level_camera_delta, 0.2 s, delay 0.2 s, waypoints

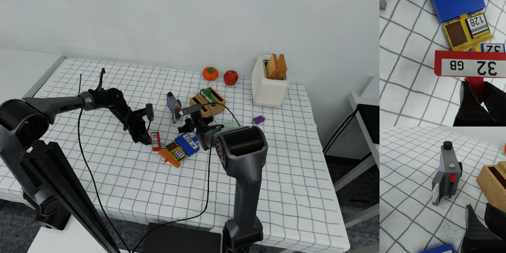R 7 691 593, -29 48 83, 92 -9 37, 18. L -163 687 478, 42 90 -15, 20 -25 -95, 20. Camera 766, 0 78 62, 100 -1 0

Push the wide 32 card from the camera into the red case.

R475520520505493509499 L500500500500500500480
